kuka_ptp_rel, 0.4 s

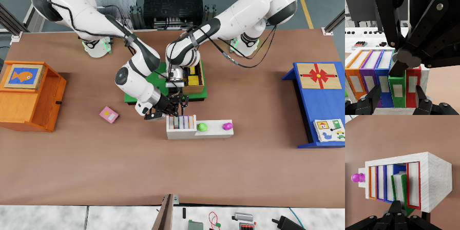R joints 23 32 22 -94 21 152 24, 570 38 224, 14 56 -82, 2 -83 -56, 0. L joints -17 36 -42 -111 113 113 -131, 554 37 182, 92 2 -39, 2 -100 -1, 59. Camera 853 32 1049, -32 -1 -95, 0 100 -1

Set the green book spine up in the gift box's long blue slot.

R: PTP_REL {A1 0.09, A2 -0.51, A3 0.08, A4 -0.80, A5 0.06, A6 0.17, A7 0.05}
R: GRIP(0.0)
L: GRIP(59.6)
